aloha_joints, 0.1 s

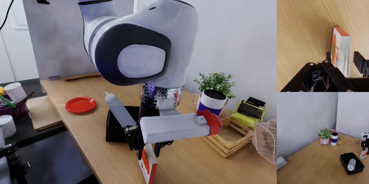R joints -10 24 -2 -138 6 162 -81, 471 -112 79, 0 1 -100, -89 46 1, 46. Camera 246 -275 399, 63 63 -45, 74 -67 9
[-0.173, 0.414, -0.043, -2.417, 0.112, 2.827, -1.421, 0.52]

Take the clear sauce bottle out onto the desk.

[-0.185, 0.356, -0.040, -2.431, 0.115, 2.781, -1.435, 0.86]
